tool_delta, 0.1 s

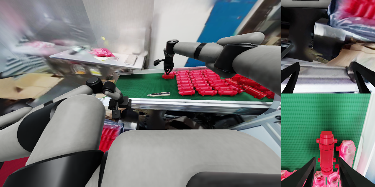R 221 345 577, 15 99 5, 15 -7 99, 38. L -122 451 289, 3 100 0, -100 3 -3, 89. Base. Camera 428, 0 72 69, 100 0 0

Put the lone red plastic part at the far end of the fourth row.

R497499499501500501501 B500500500
